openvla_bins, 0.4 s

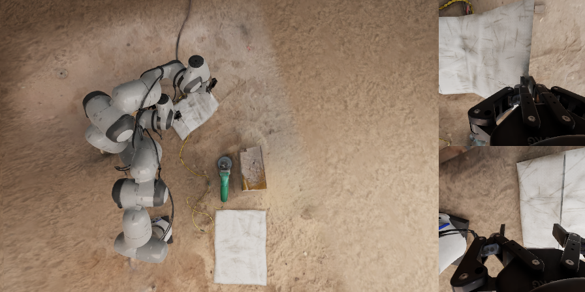R -312 -155 1339, -7 23 97, 88 -45 17, 81. L -62 -339 1251, 13 12 98, 83 -55 -4, 9. Camera 1406, 0 -19 -98

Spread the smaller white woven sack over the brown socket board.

151 155 115 128 131 139 254 135 127 139 126 124 130 0
